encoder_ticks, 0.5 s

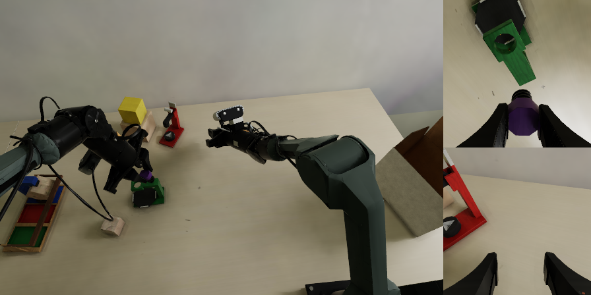R joints 20 131 -73 -28 -22 33, 517 -68 80, 72 46 -53, 43 -88 -19, 43. L joints -18 104 -75 -17 61 -75, 330 132 161, 3 -27 -96, 90 -42 14, 26. Camera 4 -34 723, 57 -5 -82, -9 -100 0
2281,3544,1220,1725,1799,2425,43,1841,3233,1189,1855,2748,1192,26

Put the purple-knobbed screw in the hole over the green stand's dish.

2311,3635,1183,1310,1488,2417,44,1828,3240,1189,2038,2724,846,14
